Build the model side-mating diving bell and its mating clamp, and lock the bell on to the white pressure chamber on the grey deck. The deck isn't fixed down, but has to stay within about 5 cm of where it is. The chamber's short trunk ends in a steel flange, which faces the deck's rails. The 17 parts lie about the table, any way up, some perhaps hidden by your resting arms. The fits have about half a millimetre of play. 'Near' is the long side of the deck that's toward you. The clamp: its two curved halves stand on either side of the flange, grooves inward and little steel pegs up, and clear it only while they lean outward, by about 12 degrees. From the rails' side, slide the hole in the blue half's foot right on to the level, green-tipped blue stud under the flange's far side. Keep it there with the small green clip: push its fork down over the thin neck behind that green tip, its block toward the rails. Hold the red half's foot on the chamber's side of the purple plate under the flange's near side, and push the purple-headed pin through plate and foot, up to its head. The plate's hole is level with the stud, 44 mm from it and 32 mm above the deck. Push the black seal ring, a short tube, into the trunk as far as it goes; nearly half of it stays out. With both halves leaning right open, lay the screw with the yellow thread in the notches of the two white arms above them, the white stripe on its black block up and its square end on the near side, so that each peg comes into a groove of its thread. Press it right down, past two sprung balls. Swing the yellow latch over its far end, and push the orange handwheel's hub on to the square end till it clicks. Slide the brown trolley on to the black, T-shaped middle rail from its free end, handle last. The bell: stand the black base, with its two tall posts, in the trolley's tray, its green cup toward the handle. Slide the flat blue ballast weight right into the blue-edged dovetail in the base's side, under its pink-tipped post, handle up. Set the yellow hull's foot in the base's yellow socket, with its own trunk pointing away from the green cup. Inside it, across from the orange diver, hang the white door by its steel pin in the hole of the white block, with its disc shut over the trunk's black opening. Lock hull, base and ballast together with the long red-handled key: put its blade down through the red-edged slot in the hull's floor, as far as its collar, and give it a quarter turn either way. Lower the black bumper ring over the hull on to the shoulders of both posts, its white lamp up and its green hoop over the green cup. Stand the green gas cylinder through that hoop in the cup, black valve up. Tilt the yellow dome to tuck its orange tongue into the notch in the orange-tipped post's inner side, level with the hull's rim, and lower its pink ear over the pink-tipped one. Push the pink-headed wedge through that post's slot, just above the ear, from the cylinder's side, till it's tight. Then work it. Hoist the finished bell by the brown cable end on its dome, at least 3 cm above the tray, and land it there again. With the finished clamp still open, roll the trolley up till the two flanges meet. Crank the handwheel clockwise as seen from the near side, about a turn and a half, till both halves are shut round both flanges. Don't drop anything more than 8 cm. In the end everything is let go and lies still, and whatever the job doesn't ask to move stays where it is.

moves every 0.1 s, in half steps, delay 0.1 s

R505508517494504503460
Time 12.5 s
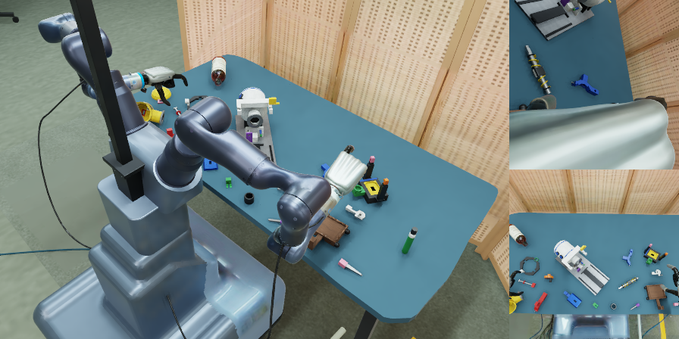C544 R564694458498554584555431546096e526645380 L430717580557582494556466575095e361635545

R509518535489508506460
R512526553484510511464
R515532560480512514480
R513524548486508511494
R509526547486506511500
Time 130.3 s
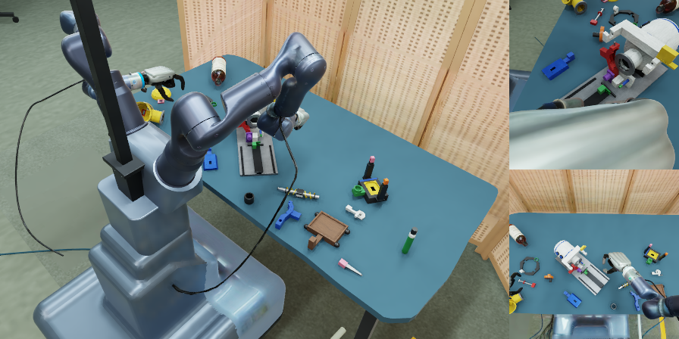C544 R523703519440565546562502578025e528609447 L430717581558582494556465575056e374636552

R489504528503536516500
R487508527503536514500
R480516524504536511500
R478518524506538511500
R475526519507536507500
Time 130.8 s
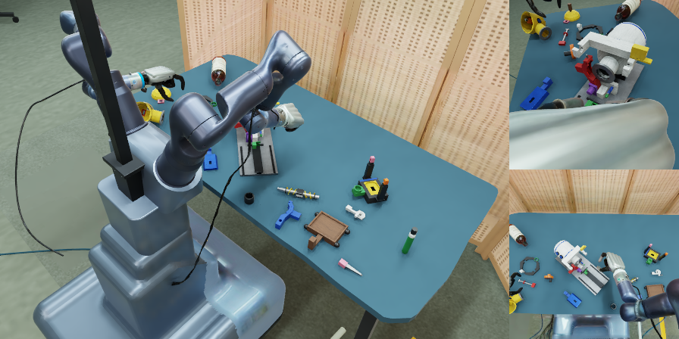C544 R519706526451556567584509554025e522615459 L430717581558582494556465575056e374636552

R474528513507530503500e467566543
R475526507504522501500e471558532
R483518507504518501500
R487516506504514499500
R487512505502510500500
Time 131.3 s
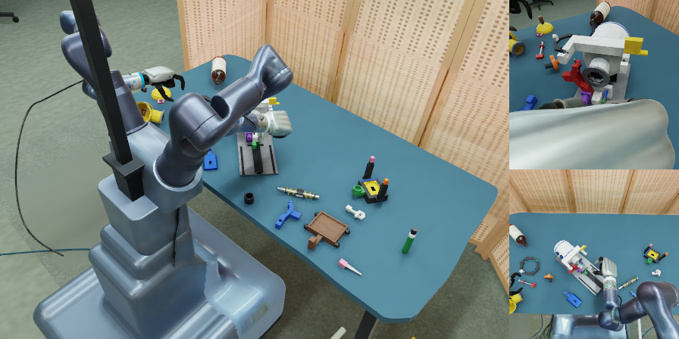C544 R515712528465552578593508536025e514628467 L430717581558582494556465575056e374636552

R486512503502510500500
R491506504502506500500
R491508504500506502500
R493506505502508500500
R489510504502508500500
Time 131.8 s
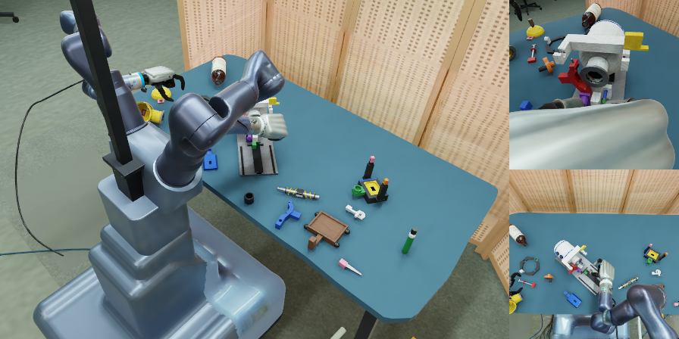C544 R513714529471550581595507529025e510633470 L430717581558582494556465575056e374636552

R492506501
R496500501
hold
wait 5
R494520501
R490542502500498502500
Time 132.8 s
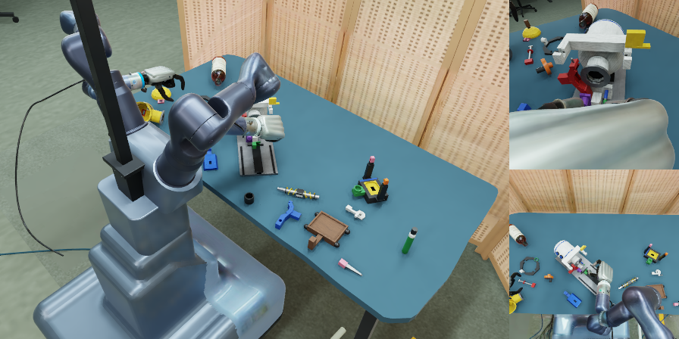C544 R512716529473550582596507527025e508636471 L430717581558582494556465575056e374636552

R485564497499496504500
R486570492
R486562492499498504500
R487552494
R491544496
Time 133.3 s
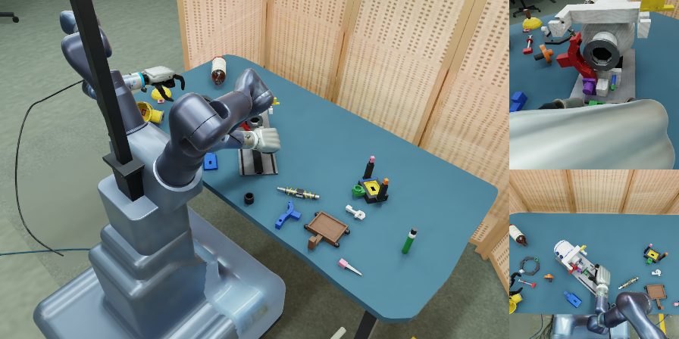C544 R508730529470549582595509529025e504646470 L430717581558582494556465575056e374636552

R489538496
R491530496
R495520497
R496514503
R498510509
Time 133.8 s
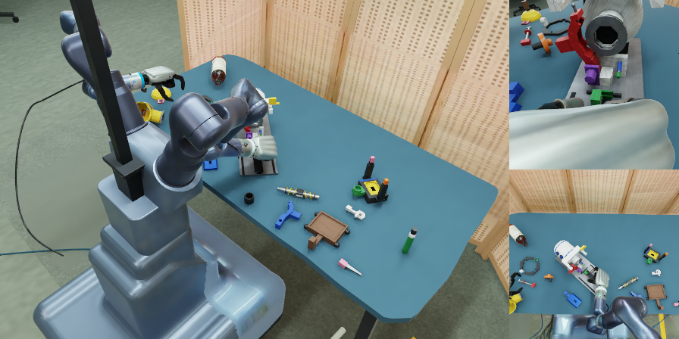C544 R507736529470549582595510529025e501652470 L430717581558582494556465575056e374636552

R494512509
R492510510
R492510510
R496508509
R497506505
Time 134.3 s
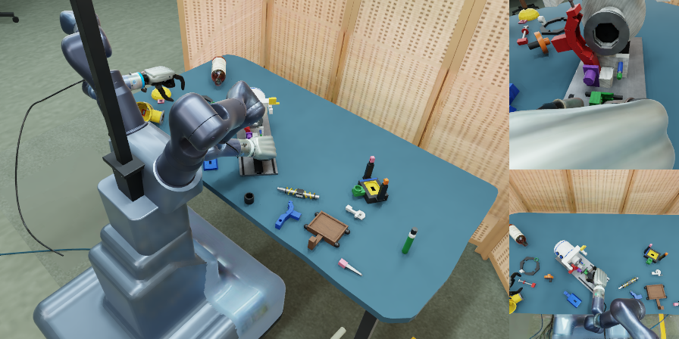C544 R506738532470549582595510529025e499653470 L430717581558582494556465575056e374636552

hold
hold
hold
R496506503500498500500
R495508507
R496508509
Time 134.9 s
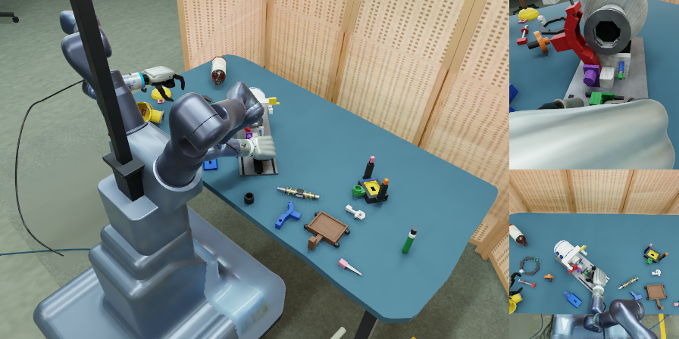C544 R505739533470549582595510529025e498654470 L430717581558582494556465575056e374636552

R498506509
R497506505
R497504505
R497504505
R497502505
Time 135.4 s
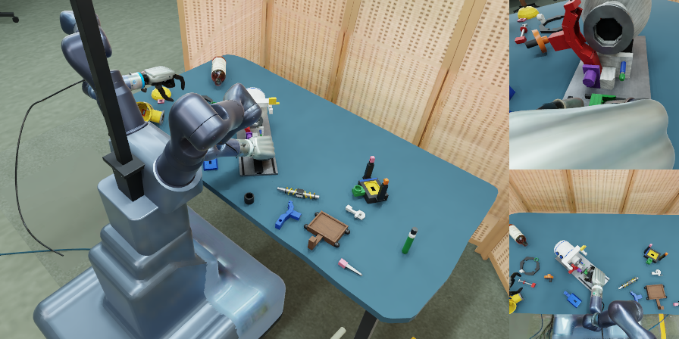C544 R505740534470549582595510530025e497655470 L430717581558582494556465575056e374636552

R496504503
R498504502
hold
hold
hold
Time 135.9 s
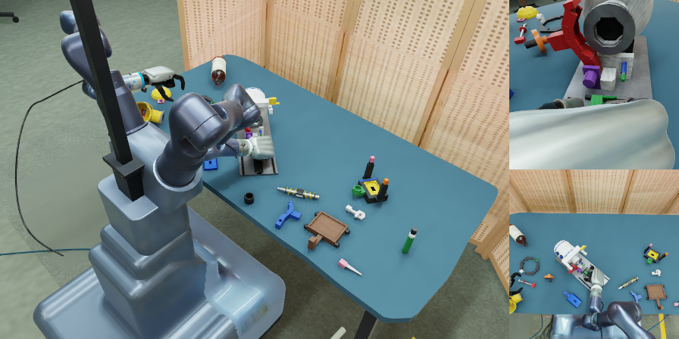C544 R504741535469549582595510530025e497656470 L430717581558582494556465575056e374636552

hold
R500500500500498500477
R500500500500498500477
R500500500500500502491
R502500500500500502491
R502500500500500500491
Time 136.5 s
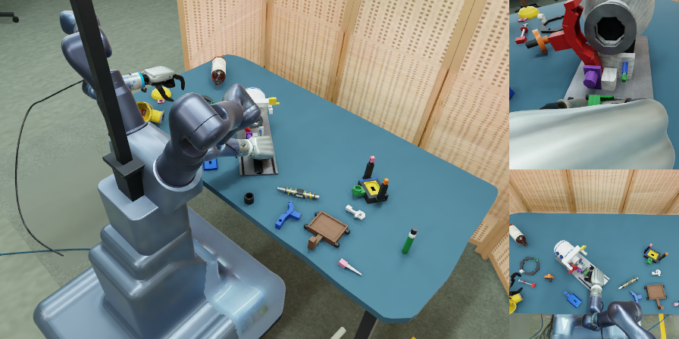C544 R504741535469549582595510530014e497655470 L430717581558582494556465575056e374636552

hold
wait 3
R500478500498500498491
R502456498496498499491
R509456496486496492491
R516472489475492484491
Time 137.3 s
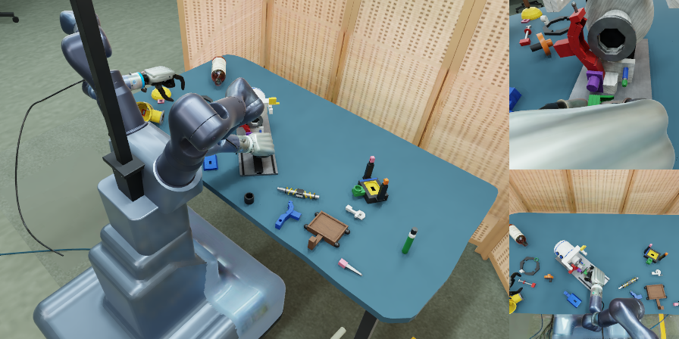C544 R505736533469555578594509532014e499649471 L430717581558582494556465575056e374636552

R512482488473490485491
R512484488471490485491
R514488485470490483491
R516488485472490483491
R515494483473488485491
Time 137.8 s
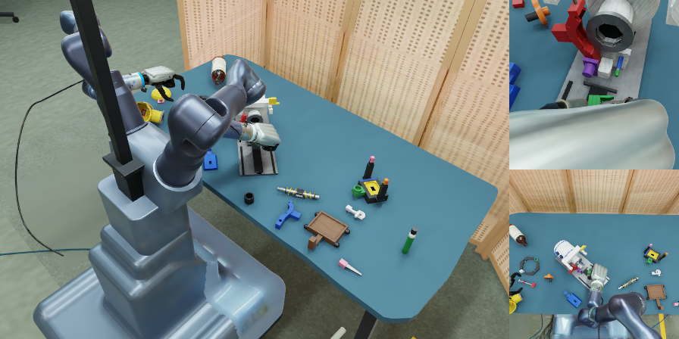C544 R509733529473579556592503539014e499639475 L430717581558582494556465575056e374636552

R517494485473486485491
R521496484472486483491
R521496484472486481491
R521496484474486480491
R522498486474484482491e498494502
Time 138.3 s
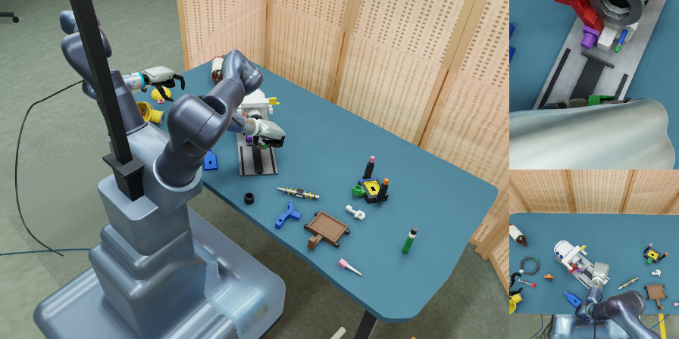C544 R515733524482594529586500551014e497634476 L430717581558582494556465575056e374636552

R525498483474484482491e500496500
R525500483474486482491
R525502481474484482491
R521502482474482482491
R524504477472484483491
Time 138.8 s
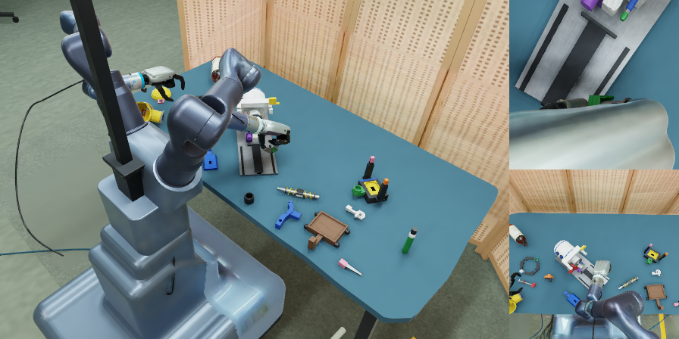C544 R522733518497600502577501564014e495633477 L430717581558582494556465575056e374636552

R524506477474484482491
R524508473474484482491
R523510469472482483491
R524510467473482485491
R526512465473482485491
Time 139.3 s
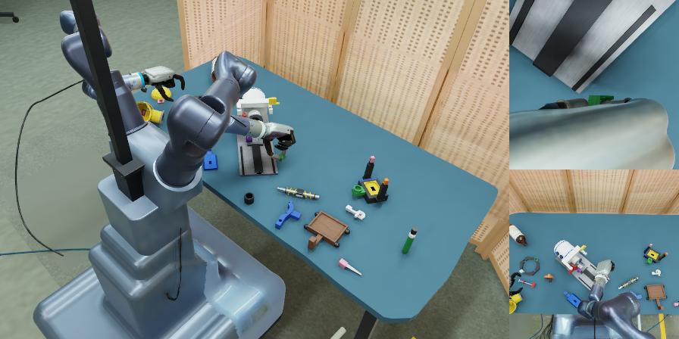C544 R528734511513597480568506573014e493635477 L430717581558582494556465575056e374636552

R525514459473482485491
R523516459475484486491
R515512471482490491491e509518494
R512512479486492492491e511520494
R511514482489494494491
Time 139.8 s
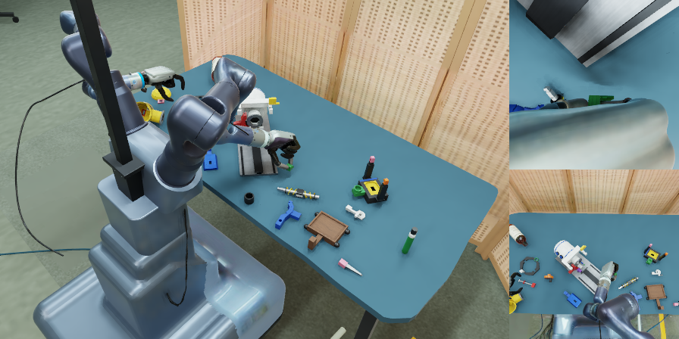C544 R534737502529588463558514580014e493639477 L430717581558582494556465575056e374636552

R509514482489494494491
R506508489493496497491
R501510496
R500514498
R500518498
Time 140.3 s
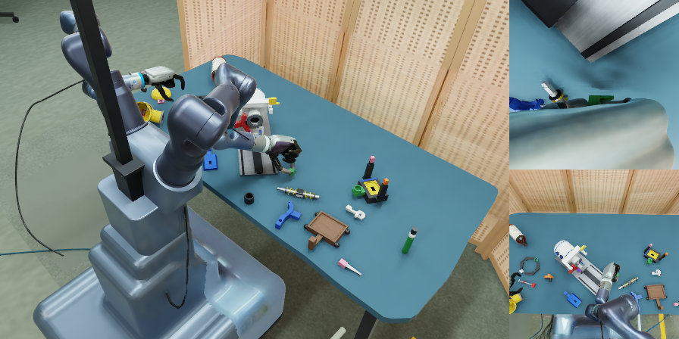C544 R536740500533585459557517581014e493642476 L430717581558582494556465575056e374636552

R500516498
R500516498
R500512500
R498506498
hold
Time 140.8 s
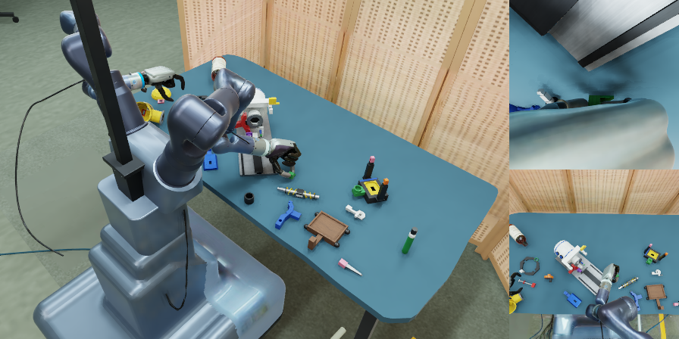C544 R536743500532585459556517581014e493645475 L430717581558582494556465575056e374636552

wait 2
R500502500
R500504500
R500506500
R500506500
R500504500
R500504500
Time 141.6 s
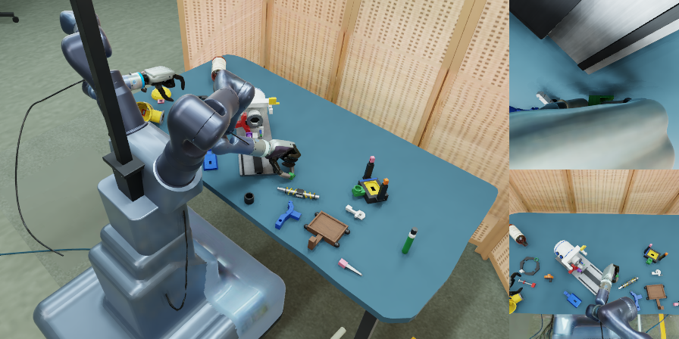C544 R535744500532585459556517581014e492646475 L430717581558582494556465575056e374636552

R502504500
R502504500
R500504500
R500506500e509512494
R500508500e511512492
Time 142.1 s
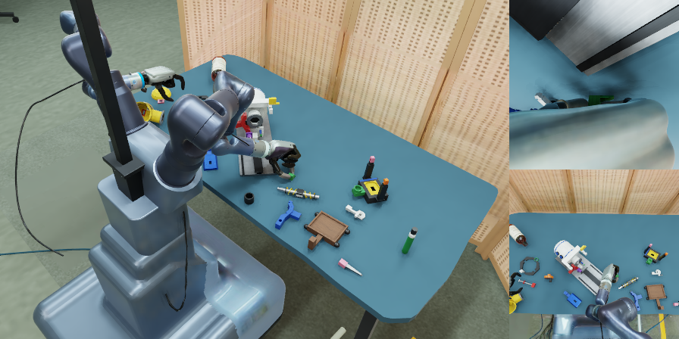C544 R536745500533585459556517581013e492646475 L430717581558582494556465575056e374636552

R500500500
R500500500500500500491
hold
hold
R500500500500500500520
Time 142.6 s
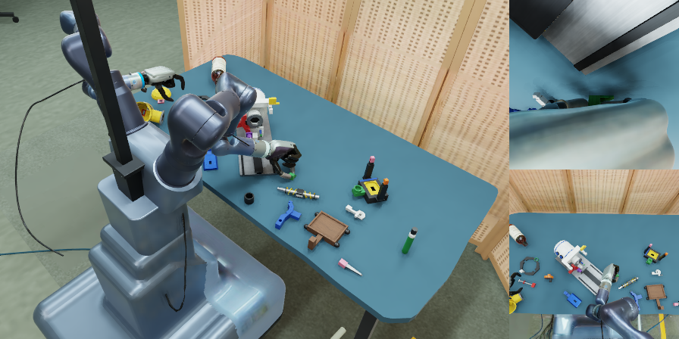C544 R536745500533585460556516581013e494647474 L430717581558582494556465575056e374636552

R500500500500500500520
R500500500500500500511
R500500500500500500505
hold
hold
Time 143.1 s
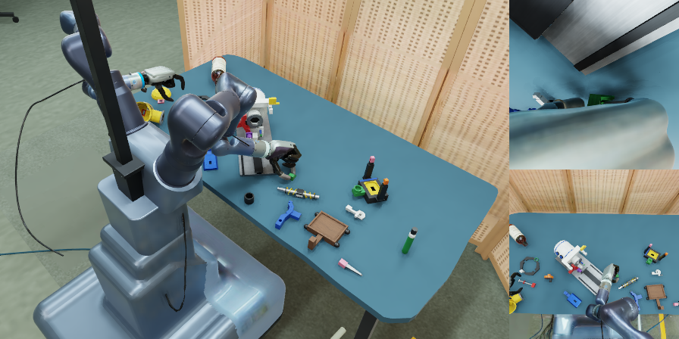C544 R536745500533585460556516581023e494646475 L430717581558582494556465575056e374636552

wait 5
R497478505
R492454512
R492452499502514500500
R492464477504530499500
R493480461502538502500
R497486460502540502500
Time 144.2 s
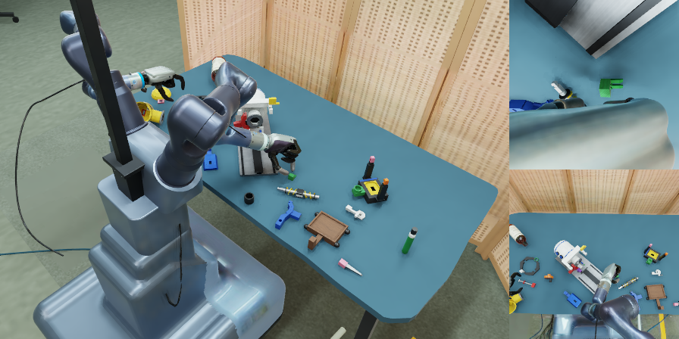C544 R534737497527585456567516573023e494642476 L430717581558582494556465575056e374636552

R496490458504540501500
R494494454502540500500
R493496452502540502500
R493496452502538502500e515512491
R496494454502540502500e517514491
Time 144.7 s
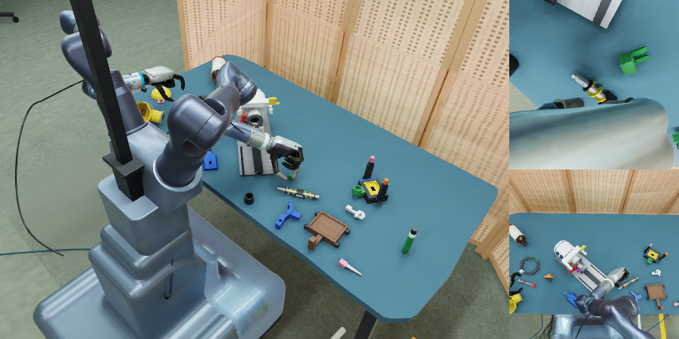C544 R533735486510587452588515545023e494643476 L430717581558582494556465575056e374636552

R496494454502540502500
R493496452502540502500
R493494452502540502500
R494494454502540502500
R496494456502540502500
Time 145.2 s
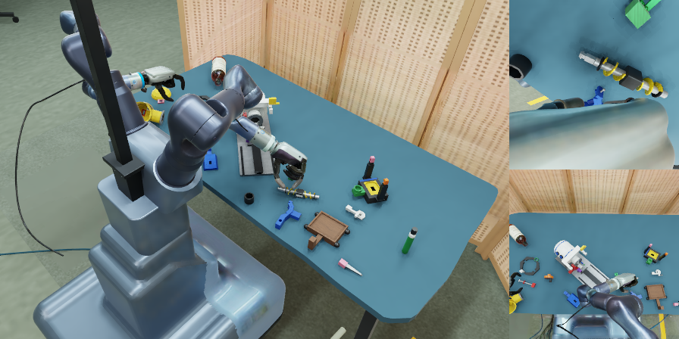C544 R532733475492588453598515513024e498645474 L430717581558582494556465575057e374636552

R496494454502540502500
R496492454502540502500
R496492454502540502500
R496494456502540500500
R496496454500540502500
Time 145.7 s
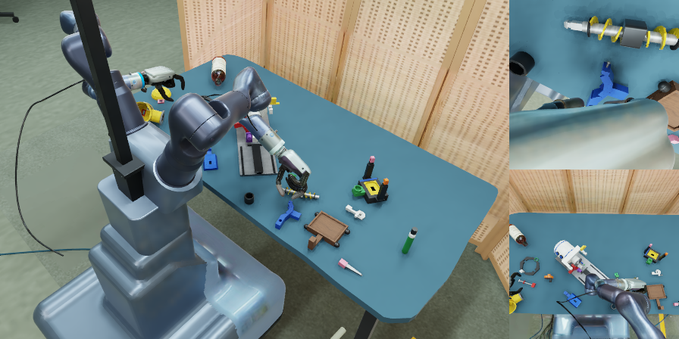C544 R531732464476589461596516478024e504645471 L430717581558582494556465575057e374636552

R494496456502538502500
R497498474502522500500
R494506481500512502500
R492516481500512502500
R493516483500514502500
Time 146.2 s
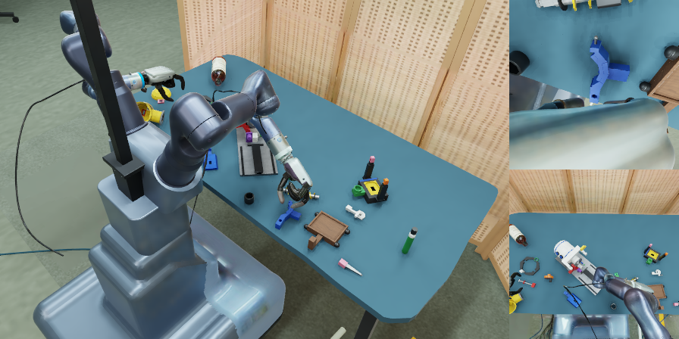C544 R530732455468589469588517456024e509646468 L430717581558582494556465575057e374636552

R496510491500508500500
R495510495
R495512497
R497514496
R497514496
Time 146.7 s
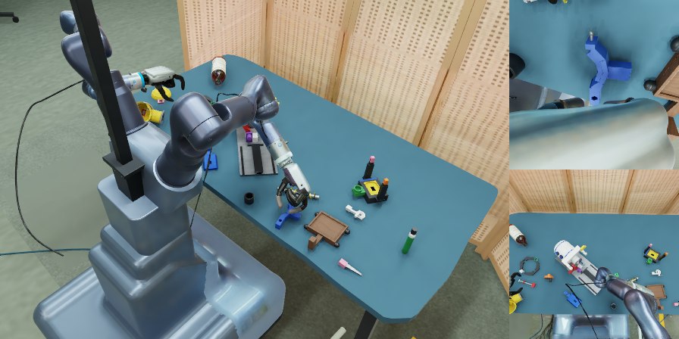C544 R529735454466589470587517453024e508649467 L430717581558582494556465575057e374636552

R497516494
R497512496
R500504498
hold
hold
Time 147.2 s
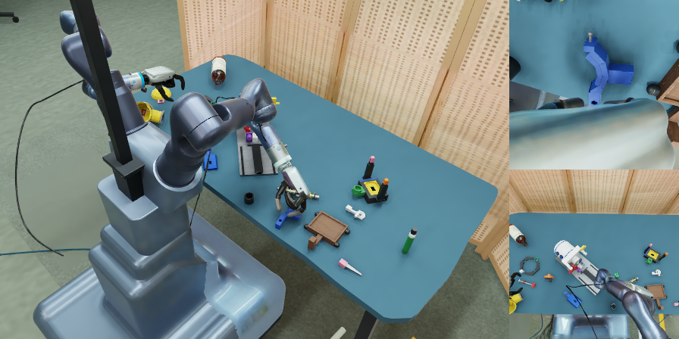C544 R528738453466589470587517453024e507651467 L430717581558582494556465575057e374636552

hold
R499504496
R497510494
R495514493
R495514495
R497512496
R497512494
R495512495
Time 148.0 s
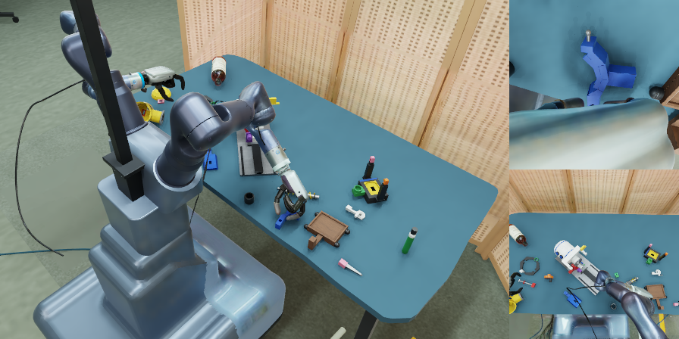C544 R527741452466589470587517453024e506653466 L430717581558582494556465575057e374636552

R497508496
R498508498
R497508496
R495508497
R497506496
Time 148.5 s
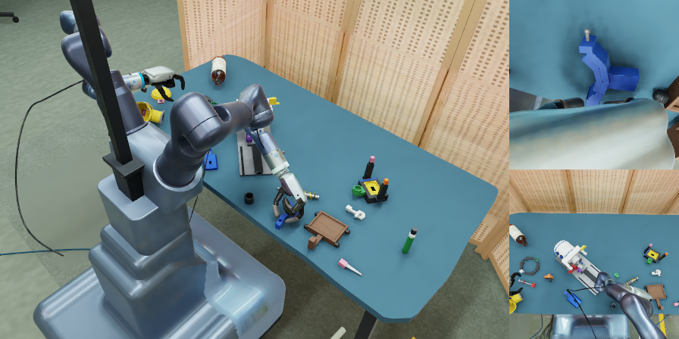C544 R526743451466589470587517453024e505654466 L430717581558582494556465575057e374636552

R498506498
R498506498
R498506498
R500504498
hold
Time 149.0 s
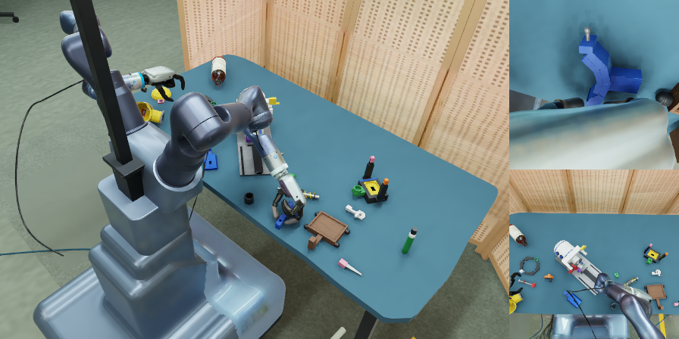C544 R526744451466589470587517453024e505655466 L430717581558582494556465575057e374636552

hold
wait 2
R500502500500500502474
R500502500500500502474
R500500500500500500490
R500500500500500500490
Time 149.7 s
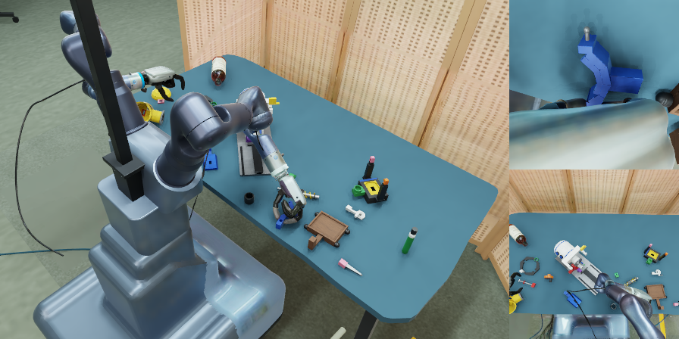C544 R526744451466589470587517453015e506653466 L430717581558582494556465575057e374636552

R500500500500500500490
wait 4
R498476500
R498452502
R499450529516498497490
R494460556530494496490
R494476542520494500490
R496482543522494498490
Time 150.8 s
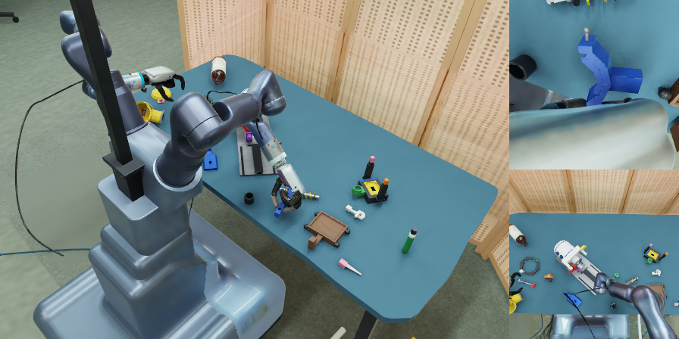C544 R525736456468593480588521457015e513643466 L430717581558582494556465575057e374636552

R491482559532492496490
R494484544522494498490
R494486544522494498490
R491484559532492496490
R489484573538490495490
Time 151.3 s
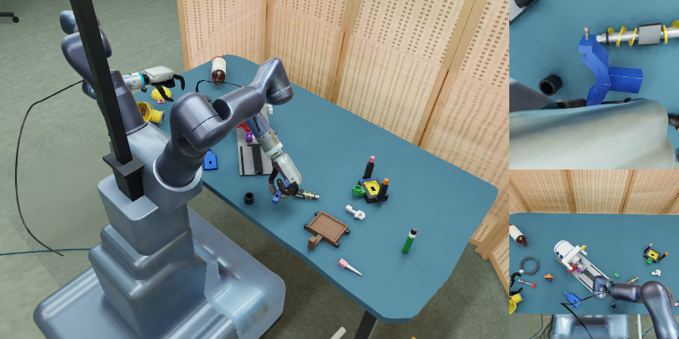C544 R522732470471596504590528468015e517634465 L430717581558582494556465575057e374636552

R491486573538490495490e514484489
R489488571536488497490e512492490
R490490569536490495490
R488494569538492495490
R487494570536490495490
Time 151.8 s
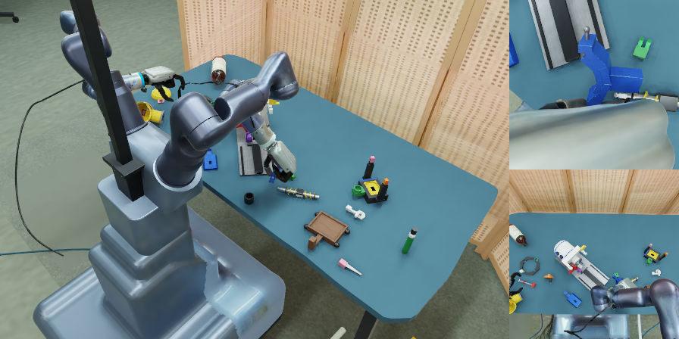C544 R520730487474591532593532483015e520630463 L430717581558582494556465575057e374636552

R488496569536490495490
R490498569536490495490
R486504568536488495490
R486504568536490495490
R484508566536490495490
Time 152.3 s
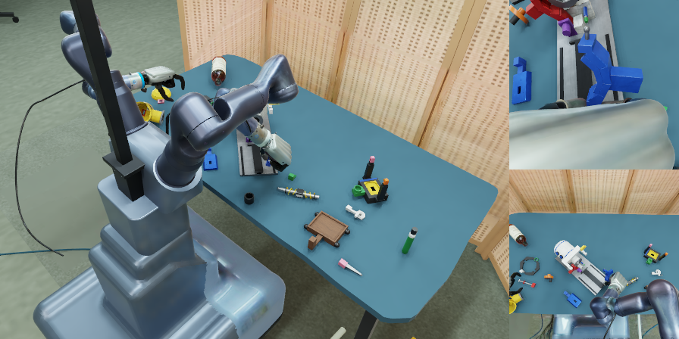C544 R517729505475577559595531501015e519633463 L430717581558582494556465575057e374636552

R486508566536490495490e491550498
R486512566535488493490e489556496
R488514567537490493490
R486516566536490495490
R487516559530492496490
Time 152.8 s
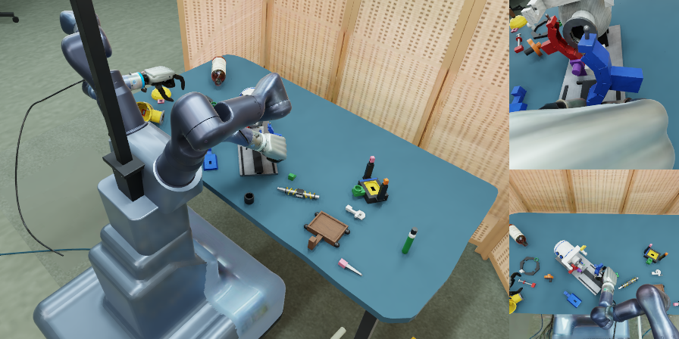C544 R514732523473554580596523517015e516645463 L430717581558582494556465575057e374636552

R489512541520494496490
R490512532512494498490
R493510530510496498490
R493508528510498498490
R492508522508498499490
